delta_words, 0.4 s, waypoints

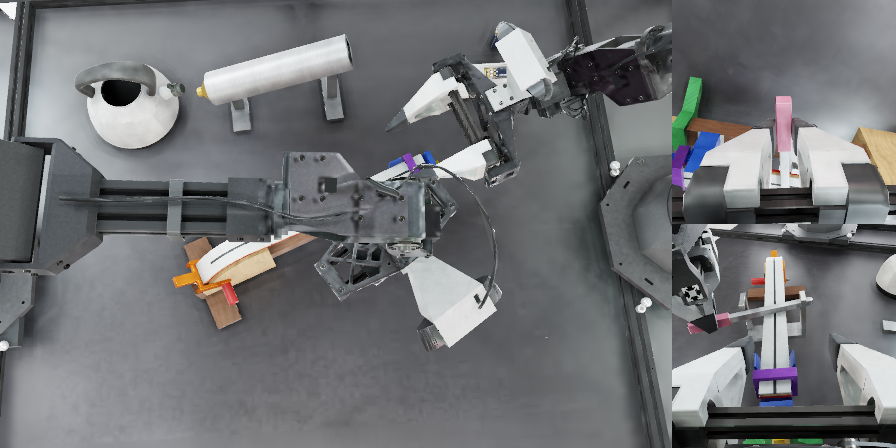R 82 643 262, -91 20 -37, -38 0 93, 59. L 49 674 149, -3 100 8, -79 3 -61, 12. Camera 782, 0 97 26, 100 0 0

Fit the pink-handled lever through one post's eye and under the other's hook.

R right 0 tipaway 0 open 1 L down 6 away 1 tipaway 1 tipleft 1 close 12
